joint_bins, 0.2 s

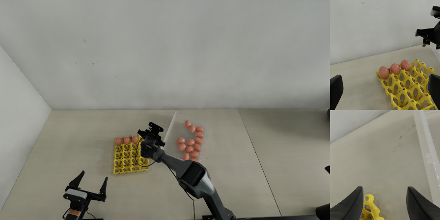R joints 49 126 -95 -57 48 113, 451 4 121, 74 -10 -67, -38 -88 -29, 48. L joints -9 1 0 -21 10 28, 182 254 215, 97 -21 -12, -22 -97 -13, 99. Camera -49 -26 968, 63 -4 -78, -3 -100 3

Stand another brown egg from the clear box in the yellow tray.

111 117 137 161 119 113 121 128 128 128 128 128 128 255
